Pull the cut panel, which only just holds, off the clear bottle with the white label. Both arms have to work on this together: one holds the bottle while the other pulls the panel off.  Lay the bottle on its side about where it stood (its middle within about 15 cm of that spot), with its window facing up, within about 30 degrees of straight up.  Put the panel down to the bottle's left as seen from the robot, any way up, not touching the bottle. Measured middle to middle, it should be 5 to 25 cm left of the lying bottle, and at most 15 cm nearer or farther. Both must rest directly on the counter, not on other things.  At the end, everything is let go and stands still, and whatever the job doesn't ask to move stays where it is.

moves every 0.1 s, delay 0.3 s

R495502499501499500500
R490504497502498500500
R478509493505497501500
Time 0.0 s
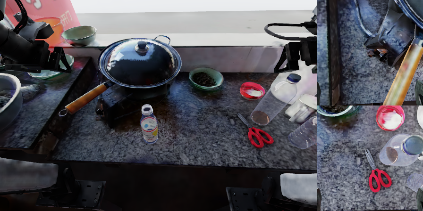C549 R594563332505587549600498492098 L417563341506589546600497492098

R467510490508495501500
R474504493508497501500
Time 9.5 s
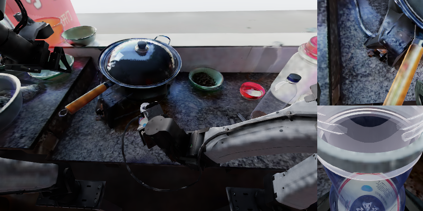C549 R487610324455542578586499551064 L417563341506589546600497492098

R521505501476513502500 L504500498500501500500
R523510499475514502500 L508501497501502500500
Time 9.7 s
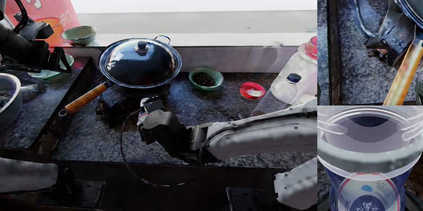C549 R488606325456544578588504548064 L417563341506589546600497492098

R524514498474514501500 L519502492501504500500
R524516497474514501500 L528503487502506499500
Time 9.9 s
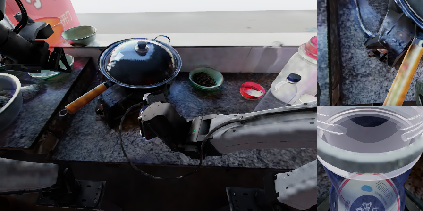C549 R489604326458548577590509544064 L417563341506589546600497492098

R522516497475513502500 L536501483503508499500
R521516496477512502500 L537501482504508498500
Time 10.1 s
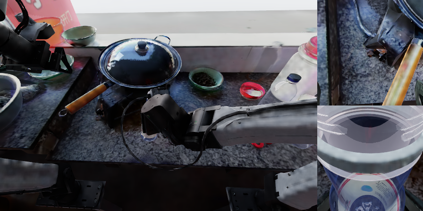C549 R492603327462557573592518534064 L419564341507589545599497490098

R517515495480510501500 L532501486504506499500
R515514495482509501500 L532502487504505499500
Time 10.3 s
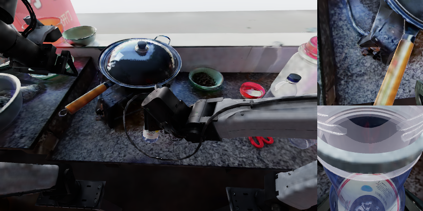C549 R494604328465563569594522527064 L422565340509589545599497486098

R514513496482509501500 L533502487504505499500
R514514497483509501500 L533502488503505498500
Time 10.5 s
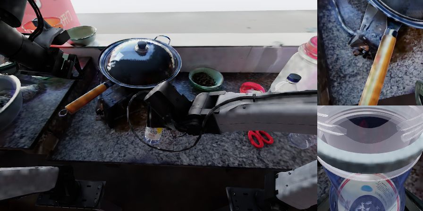C549 R497605328468570564595527518064 L429565337513588545598496479098

R514516498482509501500 L532502487504504498500
R514518497481509501500 L533502488504504498500
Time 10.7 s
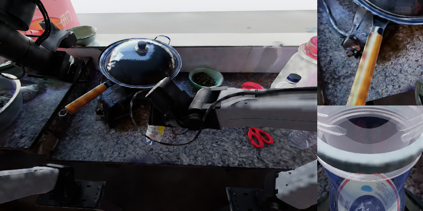C549 R499606328469575558595531510064 L437566333517587546596496472098

R513519497482508500500 L532503488504504499500
R513522496481509500500 L532504490504503498500
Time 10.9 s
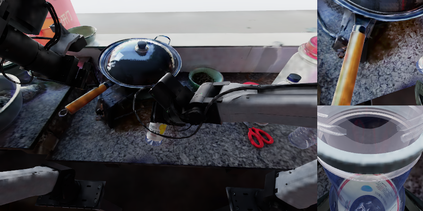C549 R501606328470579554594534503064 L443566331520587546594496466098

R513524496480509500500 L533507491504503498500
R512524496481508499500 L531507492504503498500
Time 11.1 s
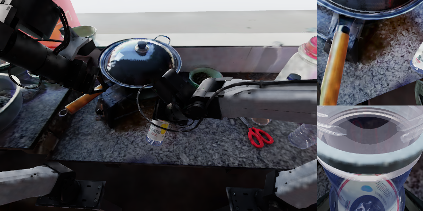C549 R503607328470582550593536496064 L450567328523586545592496461098

R512523496481508500500 L532509494505503498500
R512523495481508500500 L533511495506503497500
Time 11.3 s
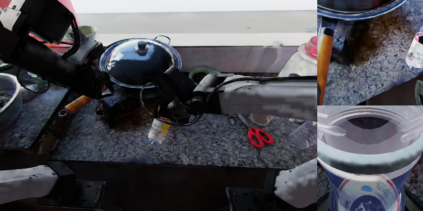C549 R504608329471585544592538489064 L456569325526586544590496456098

R512522495481508500500 L532513496505503498500
R512523495481508500500 L532516498505503497500
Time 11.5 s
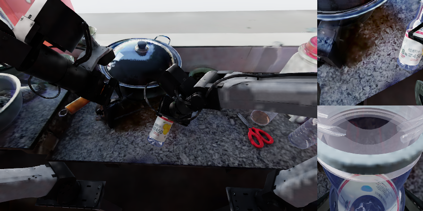C549 R506610329471588539591538481064 L461571323528585544587496451098

R512524495480508500500 L533517501505503497500
R512523494481507500500 L531520502505503497500
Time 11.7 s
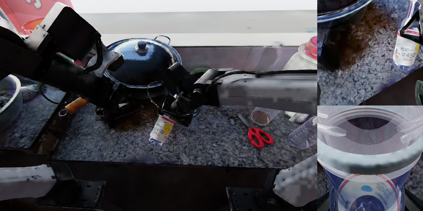C549 R508611329471590533589538474064 L467574321531585543585496447098

R512523494481507500500 L532522503505504497500
R511523493481507501500 L532524504505504497500
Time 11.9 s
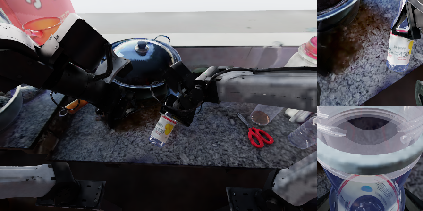C549 R509613330471591528587538467064 L472577319533584543583496444098

R510522493482507501500 L531523504505504497500
R510523493482507500500 L531525505505503497500
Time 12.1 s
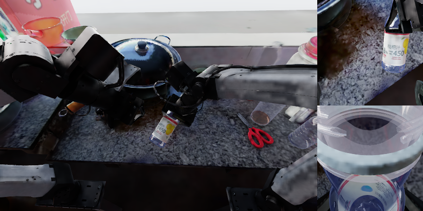C549 R511615330470593522585536461064 L477581318534584543581497441098

R511523493481507500500 L531527506505503496500
R509521493483506500500 L526523507504503496500
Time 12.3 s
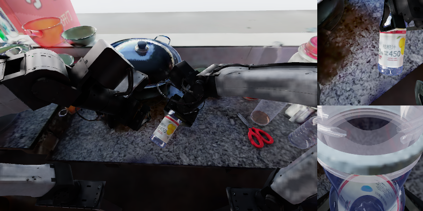C549 R512617330469594517582535455064 L481586318536583542578497438098

R510521492483506500500 L526524507504503496500
R510522491482506501500 L528525507505504496500
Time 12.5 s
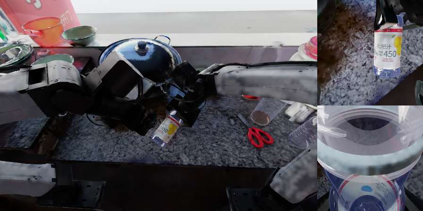C549 R514619331468594512580533449064 L485591317537583542576498436098

R508519491485504500500 L524518504504504496500
R509521492485504500500 L523520504504504497500
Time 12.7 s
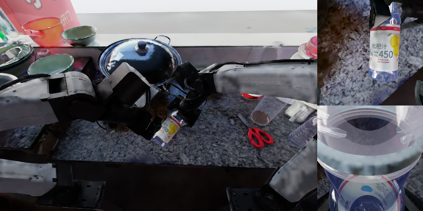C549 R515621331467594508577531444064 L488596318538583541575498434098

R508520491485504500500 L523518505505505496500
R508518491486503499500 L519515504504504497500
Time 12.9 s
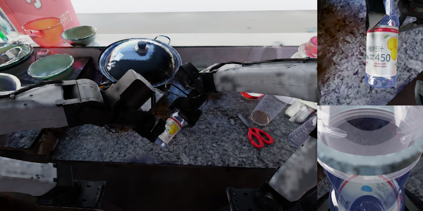C549 R516622331466594503575529440064 L492601318540582541574498433098

R508519491486504499500 L518516503503504498500
R507518491487503499500 L518513503503504498500
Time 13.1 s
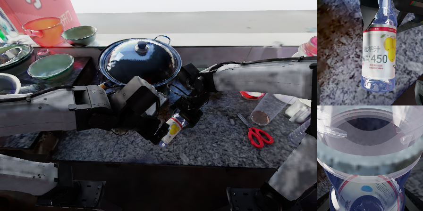C549 R517624331464593500573528437064 L494604318541581541573497432098

R507518491488503499500 L516512502503504498500
R507518491488503499500 L513513501502504499500
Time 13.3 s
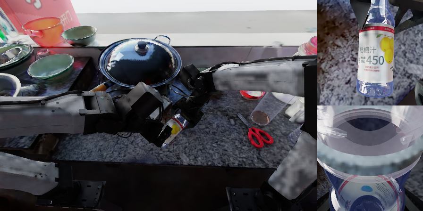C549 R518625331464593497571526435064 L497608319542581541572498431098

R506517491489502499500 L512511501502504499500
R506516490489502499500 L512510500502504499500
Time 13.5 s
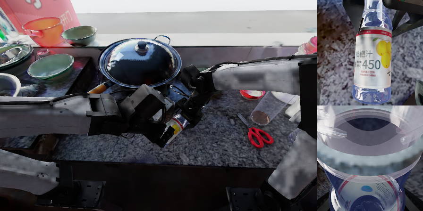C549 R518626332463593495570525433064 L498609319543580542571498430098

R505515490490501499500 L510509499502503499500
R505516490491501498500 L508508498501503499500
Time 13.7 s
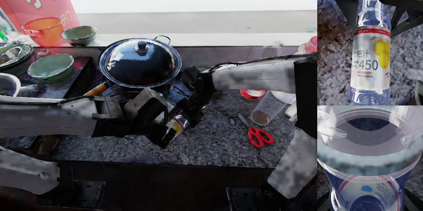C549 R518627332462592494569523431064 L500612319544580541571498429098

R505517490491501498500 L508508499501503499500
R505519490491501498500 L508509500501503500500
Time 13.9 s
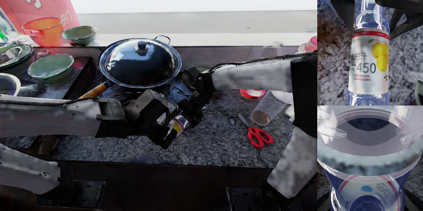C549 R519628332461592492568522430064 L502613320545579542570498428098

R506519491491501498500 L507509499501503500500
R506519490491501498500 L506509498501503500500
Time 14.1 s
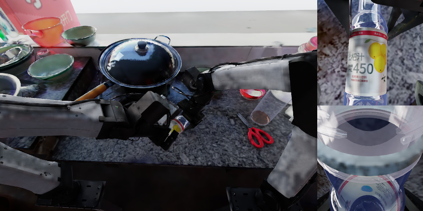C549 R519628332461592491567522429064 L502614320545579542569498428098

R505517490492501498500 L505506498
R505515489493500498500 L504504498
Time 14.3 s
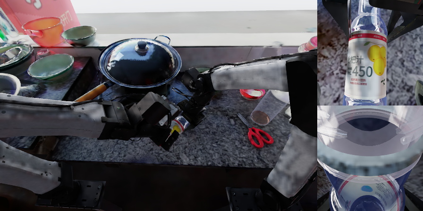C549 R519630332461591490567521428064 L503615320546578542569498428098

R505514489493500498500 L504503498
R506514488492500498500 L503503498
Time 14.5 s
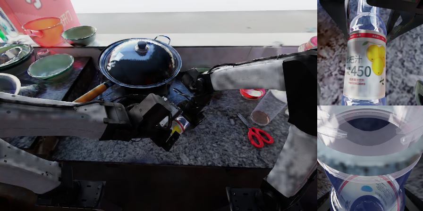C549 R519630332461591489566520428064 L504616320546578542569498427098

R506515487492500497500 L502503498
R506515487492500497500 L502503498
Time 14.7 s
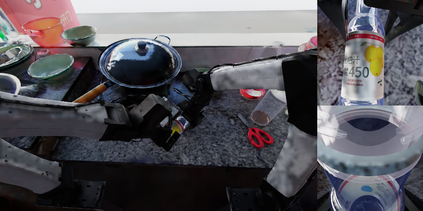C549 R519631332460591489566520428064 L504616320547578542568498427098

R506515487493500497500 L502504498
R506515487493500497500 L502504498
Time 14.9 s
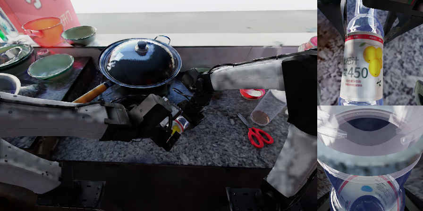C549 R519630332460591489566521428064 L504616320547578542568498427098

R506515487492500497500 L502503498
R506515487492500497500 L502504498
R506515487492500497500 L502503498
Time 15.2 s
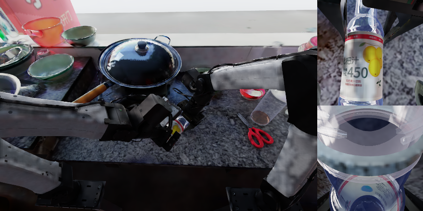C549 R519630333460591490566521428064 L504616320547578542568498427098

R506515487492500497500 L501504498
R506515487492500497500 L501504498
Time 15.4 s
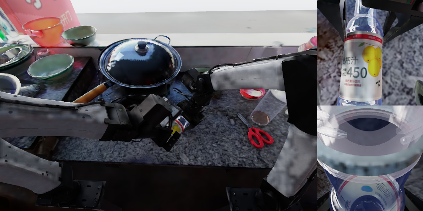C549 R519630333460591490566521428064 L504616320547578542568498427098

R500500500500500500500 L500500500500500500500
R500500500500500500500
R500498501
R500498500
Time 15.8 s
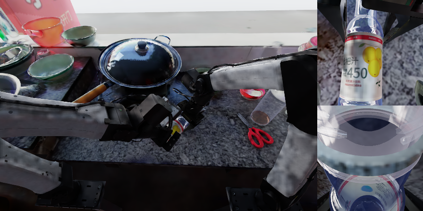C549 R519631332460591489566520427064 L504616320547578542568498427098

R500498500 L501505502
R500498500 L502510504501501500500
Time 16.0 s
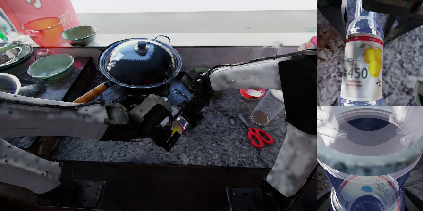C549 R519632332460591489566520427064 L504616320547578542568498427098

R500498499 L504517506502502500494
R500498500 L504522507503503501494
R501498499 L505521509503504501493
R501498499 L505513509503503499500
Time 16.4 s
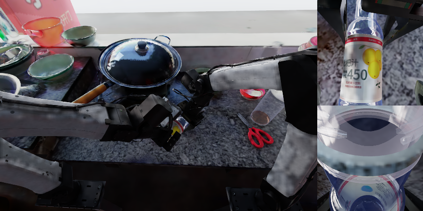C549 R519632332460591489566520427064 L505617320547577542568498427098

R501498499 L506509509503503498493
R501498499 L506507507503502498495
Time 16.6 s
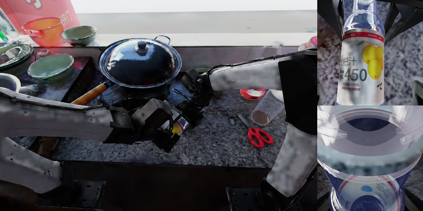C549 R519632332460591489566520427064 L505621320547578542567499426093

R500498499 L505509507502502499500
R500498500 L504510506
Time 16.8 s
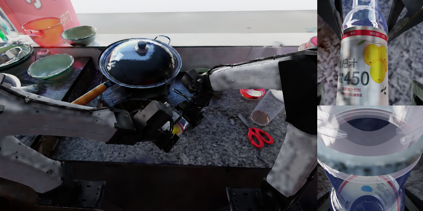C549 R519632332460591489566520427064 L505624322547578542566501425088

R500498500 L502509506501502500500
R500498500 L502509505
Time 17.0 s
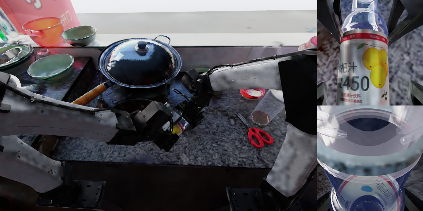C549 R519632332460591489566520427064 L506625322548577543566501425085

R500498500 L502509505502502500500
R500498500 L501507504
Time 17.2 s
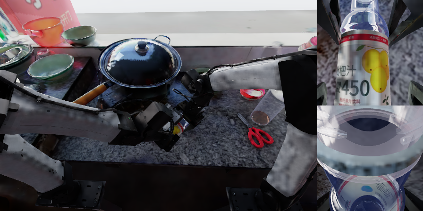C549 R519632332460591489566520427064 L507626323548576543565501424085

R500498500 L500505503
R500498500 L500503503
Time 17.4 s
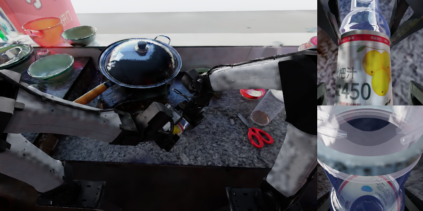C549 R519632332460591489566520427064 L507627324548576543565502424085

R500498500 L500502503
R500498500 L500503502
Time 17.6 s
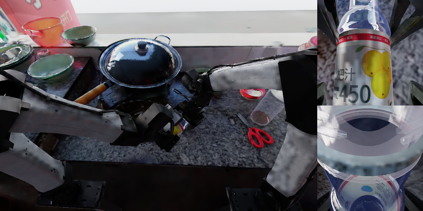C549 R519632332460591489566520427064 L507628324549576543564502424085

R500498500 L499503502
R500498500 L499503502
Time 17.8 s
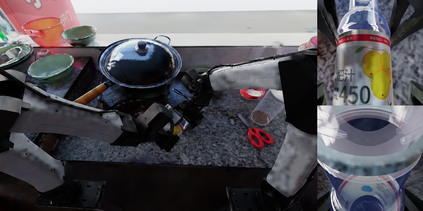C549 R519632332460591489566520427064 L507628324549576543564502423085

R500498500 L499503502
L499503502
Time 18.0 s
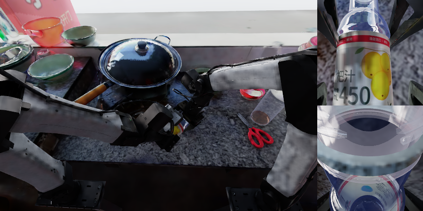C549 R519631332460591489566520427064 L507628324549575543564502423085

L499503502
L499504502
L499503502
L499503501
L499502500
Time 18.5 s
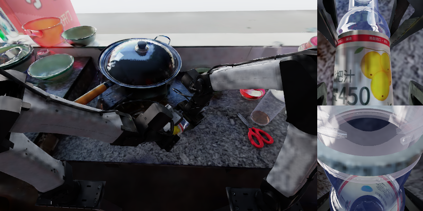C549 R519631332460591489566520427064 L507628324549575544564502423085

hold
L499502500
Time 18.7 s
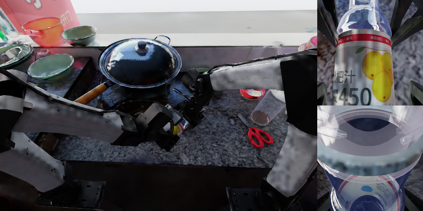C549 R519631332460591489566520427064 L507628324549575544564503423085

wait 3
L500501500499500500495
L500501500499500500495
L500501500499500500490
L500500500500500500490
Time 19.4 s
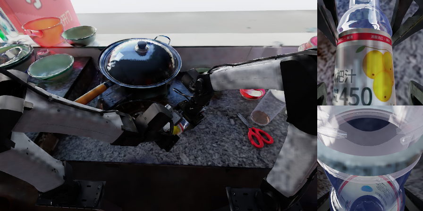C549 R519631332460591489566520427064 L507628324549576544564503423084

L500500500500500500490
L501500500500500500490
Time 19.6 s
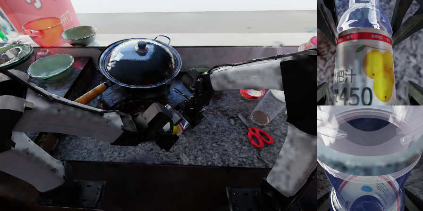C549 R519631332460591489566520427064 L507628325549576543564502423079

L501500500500500500490
L500500500500500500490
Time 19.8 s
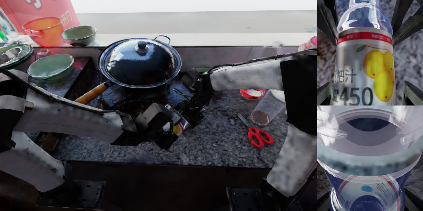C549 R519631332460591489566520427064 L507629325549576543564502423072

L501499499500500500490
L501499499500500500490
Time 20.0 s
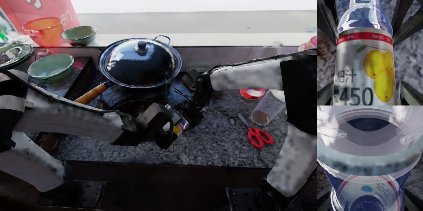C549 R519631332460591489566520427064 L507629325549576543564502423063

L501499499500500500495
L501499499500500500495
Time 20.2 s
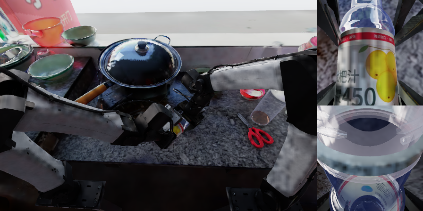C549 R519631332460591489566520427064 L507629325549576543564502423060

L501497499500500500495
L501495499500500500505
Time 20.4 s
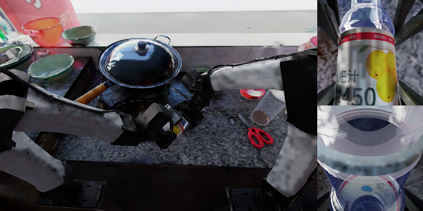C549 R519631332460591489566520427064 L507629325549576543564502423060

L501490499
L500484498
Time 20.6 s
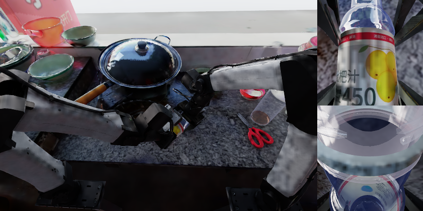C549 R519631332460591489566520427064 L507629325549576543564502423060

L500475498
L500467497
R501500502 L499458495
R503503503 L499451494
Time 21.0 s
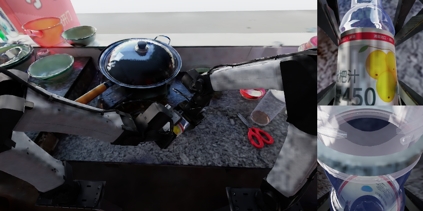C549 R519631332459591488566520427064 L507628325548576543564503423060

R504504503501500497500 L495452492502500497500
R502503501 L491462488
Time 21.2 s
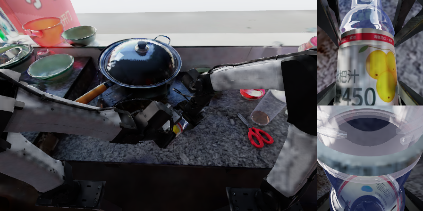C549 R518630332457589488565521427064 L506626324547578542564503423060

R501503501 L488477489
R500502500 L490483491
